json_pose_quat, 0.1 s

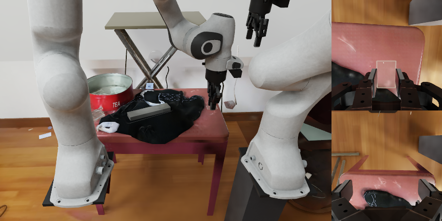R 336 -314 309, 3 0 -100, -100 1 -3, 85. L 215 -151 102, 0 0 -100, -100 -2 0, 24. Camera -551 63 584, 83 -3 -55, -4 -100 0
{"right": {"position": [0.336, -0.314, 0.309], "rotation": [0.011, -0.703, 0.711, -0.008], "gripper": 0.085}, "left": {"position": [0.215, -0.151, 0.102], "rotation": [0.000, 0.715, -0.699, 0.001], "gripper": 0.024}}

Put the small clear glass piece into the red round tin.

{"left": {"position": [0.239, -0.108, 0.119], "rotation": [0.000, 0.727, -0.686, 0.002], "gripper": 0.000}}
